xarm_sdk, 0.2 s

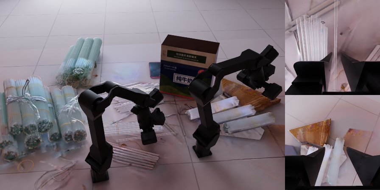R 93 -515 194, 15 -51 -85, -95 -31 2, 58. L 138 -22 19, 6 -19 -98, -99 12 -8, 22. Camera -703 251 945, 75 -22 -62, -28 -96 0
right.set_servo_cartesian([92.8, -514.8, 194.1, 178.9, -32.1, -71.6])
right.set_gripper_position(574)
left.set_servo_cartesian([137.8, -21.9, 19.0, -175.4, -10.2, -98.0])
left.set_gripper_position(213)

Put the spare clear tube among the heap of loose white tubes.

right.set_servo_cartesian([92.8, -514.9, 194.0, 178.9, -32.2, -71.6])
right.set_gripper_position(577)
left.set_servo_cartesian([138.5, -21.9, 13.2, -175.4, -10.1, -97.5])
left.set_gripper_position(201)
